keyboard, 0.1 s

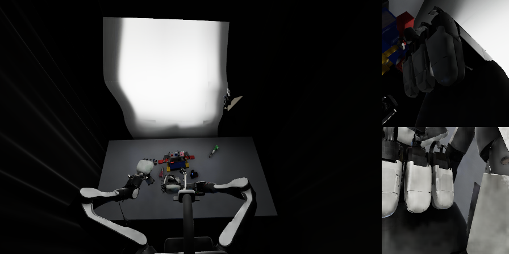R -122 1100 443, -44 62 65, 89 18 43, 6, tips 32 90 72, 33 58 76, 25 75 10, 40 75 -2, 55 74 -17. L -221 1095 474, 71 69 14, 8 -27 96, 90, tips 27 -134 72, 31 -16 78, 16 -73 11, 30 -72 -4, 44 -72 -18. Camera 1192, 2 79 62, 100 -3 0

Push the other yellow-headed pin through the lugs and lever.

R> f2 w4 x6 L> z5
